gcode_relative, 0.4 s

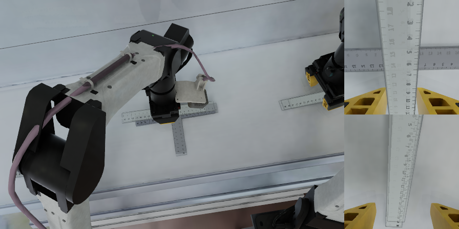R 289 -359 48, -3 2 -100, -99 -17 3, 53. L 309 21 48, -3 2 -100, -100 2 3, 27. Camera 9 -3 717, 39 2 -92, -14 -99 -8

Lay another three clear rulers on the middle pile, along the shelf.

T1 G91 G1 X-1.2 Y-15.1 Z-10.1 A-0.1 B0.1 C-4.0 S53.9
T2 G91 G1 X0.3 Y-9.6 Z-7.7 A0.2 B0.2 C0.2 S21.9
